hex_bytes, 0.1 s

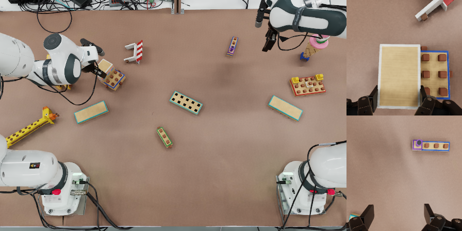R 417 835 666, 0 100 0, 30 0 95, 82. L -393 970 595, 14 97 22, 85 0 -53, 64. Camera 1038, -1 94 35, 100 1 0

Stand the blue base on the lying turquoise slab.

8008008008008008001638298007CC800800800BD4
